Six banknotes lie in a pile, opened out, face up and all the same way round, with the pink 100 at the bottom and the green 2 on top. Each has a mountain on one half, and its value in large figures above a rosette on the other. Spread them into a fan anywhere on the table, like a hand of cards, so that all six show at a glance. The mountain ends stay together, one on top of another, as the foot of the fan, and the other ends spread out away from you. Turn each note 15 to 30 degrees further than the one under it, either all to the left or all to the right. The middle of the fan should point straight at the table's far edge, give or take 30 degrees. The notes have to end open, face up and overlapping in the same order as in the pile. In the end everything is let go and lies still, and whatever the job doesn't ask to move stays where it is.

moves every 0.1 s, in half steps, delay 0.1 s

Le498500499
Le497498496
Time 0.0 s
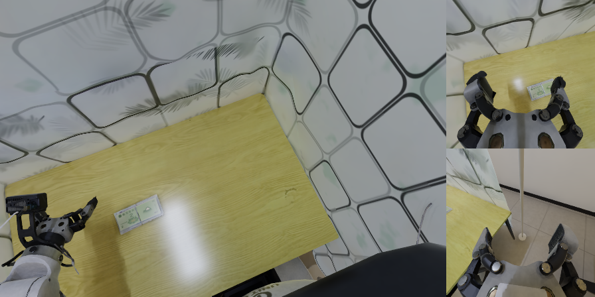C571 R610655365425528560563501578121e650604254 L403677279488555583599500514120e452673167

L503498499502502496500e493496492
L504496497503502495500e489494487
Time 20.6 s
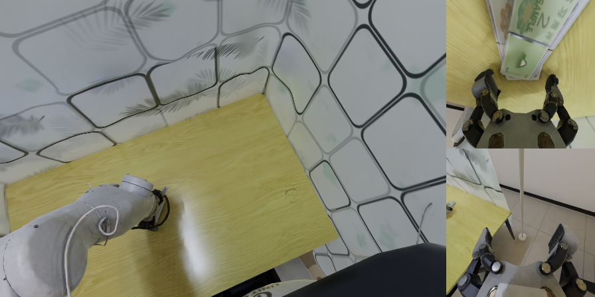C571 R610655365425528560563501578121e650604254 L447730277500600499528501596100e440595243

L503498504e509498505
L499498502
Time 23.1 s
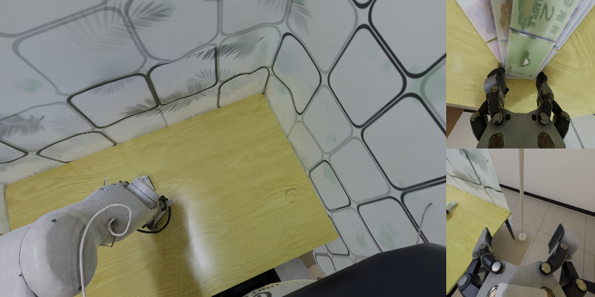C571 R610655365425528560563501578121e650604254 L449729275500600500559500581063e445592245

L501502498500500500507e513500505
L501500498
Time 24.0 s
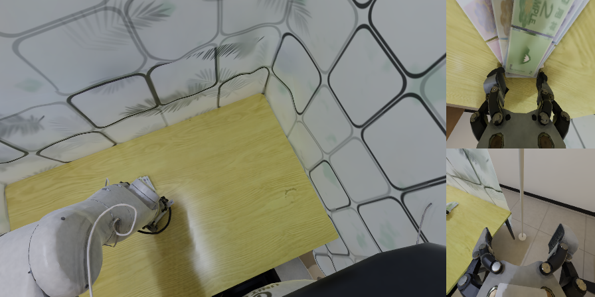C571 R610655365425528560563501578121e650604254 L449729274500600500559500581062e446592246

L500500500500500500489
L500500500500500500489
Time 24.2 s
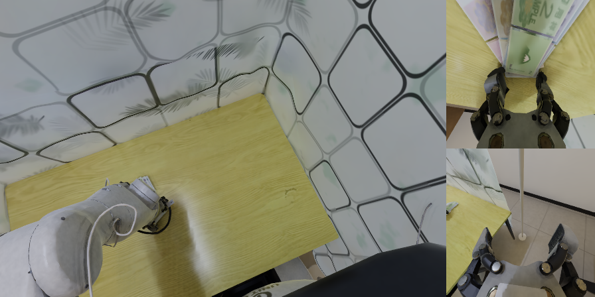C571 R610655365425528560563501578121e650604254 L449729274500600500559500581061e446591246

L500500500500500500489
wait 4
L500494500500502500490
L500488500500506500490
L498488495500520500490
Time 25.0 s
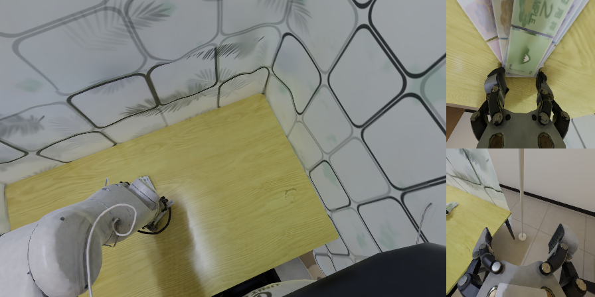C571 R610655365425528560563501578121e650604254 L449728274500600500560500580061e446591246

L496492491500534500490
L493498487500538500490
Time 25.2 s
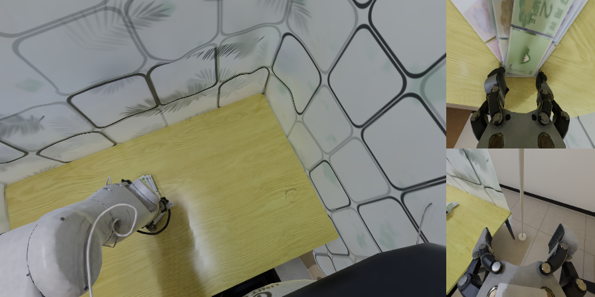C571 R610655365425528560563501578121e650604254 L450727274500600500568500574061e447589246

L493502487499538502490
L495506488497528501490
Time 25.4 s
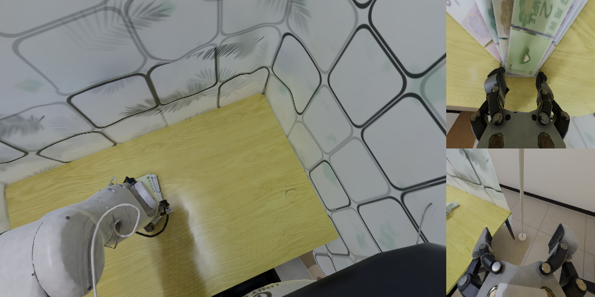C571 R610655365425528560563501578121e650604254 L449727273500600501576499566061e448589246

L498510492498520499490
L496508495500510500490
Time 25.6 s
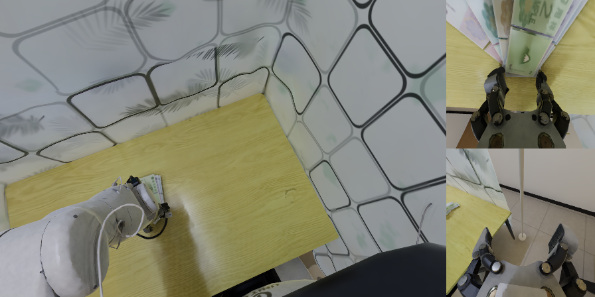C571 R610655365425528560563501578121e650604254 L449728272500600500584500555061e449589246

L497504496
L498502499500500500530
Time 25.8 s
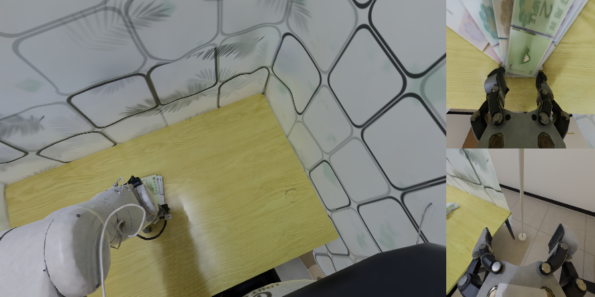C571 R610655365425528560563501578121e650604254 L449728272500600500585500553061e450589247

L498502499500500500530
L490498518500514500521
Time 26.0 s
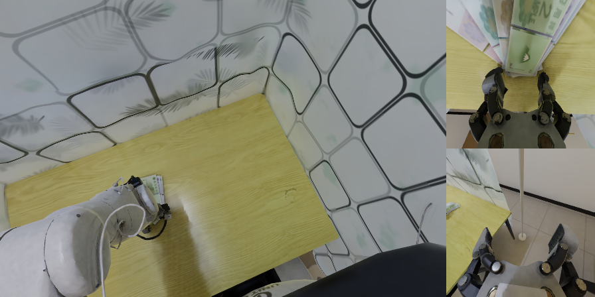C571 R610655365425528560563501578121e650604254 L449728272500600500585500553077e450590247

L484494537500526500505
L487496532502516501500
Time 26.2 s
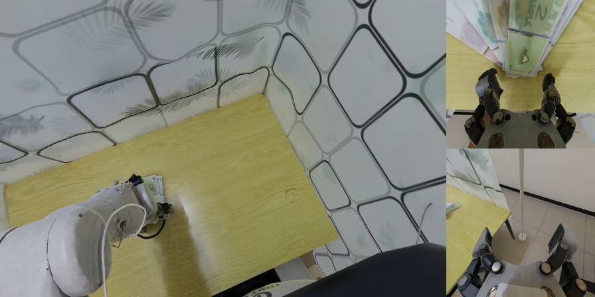C571 R610655365425528560563501578121e650604254 L448728273501600499589500546089e450590247

L490500526502514501500
L490502526499520502500
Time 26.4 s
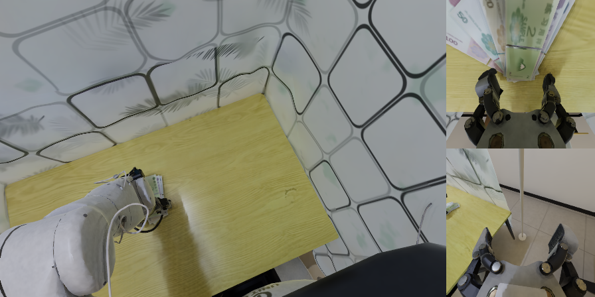C571 R610655365425528560563501578121e650604254 L447728276500600500590500543090e451590247

L487500532499518502500
L492500518500510500500
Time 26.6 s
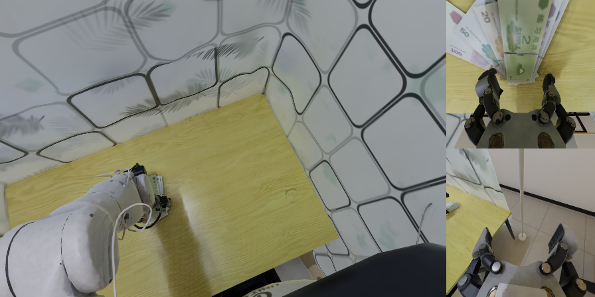C571 R610655365425528560563501578121e650604254 L446728279500600500593500536090e452592248

L492502514502508501500
L493502512500510500500
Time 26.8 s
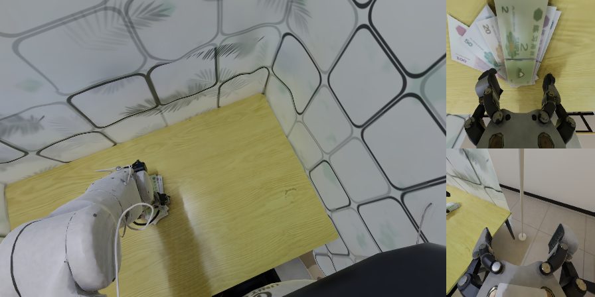C571 R610655365425528560563501578121e650604254 L445728281500600500595500532090e452592248

L494500515500510500500
L494500515500508500500
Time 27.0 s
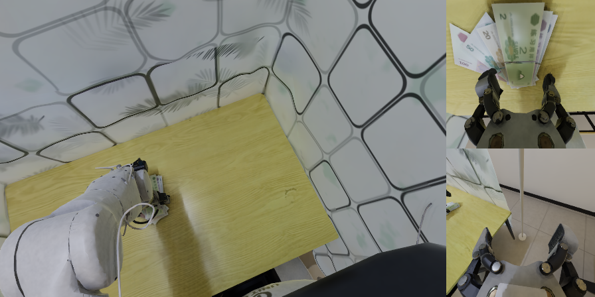C571 R610655365425528560563501578121e650604254 L444728282500600500596500527090e453593248

L494500515500508500500
L492500514500510500500
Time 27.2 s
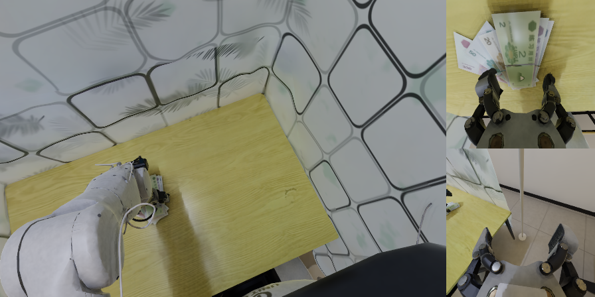C571 R610655365425528560563501578121e650604254 L444728284500600500597500524090e453594248

L494500511500508500500
L497502505
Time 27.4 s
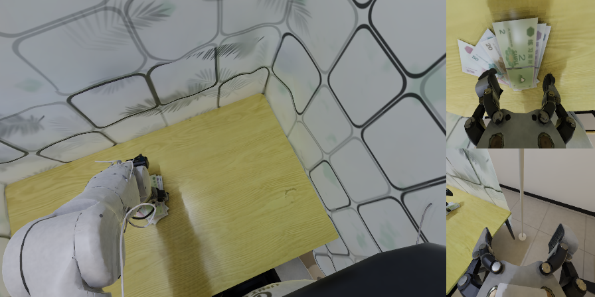C571 R610655365425528560563501578121e650604254 L443728285500600500598500521090e453595249

hold
hold
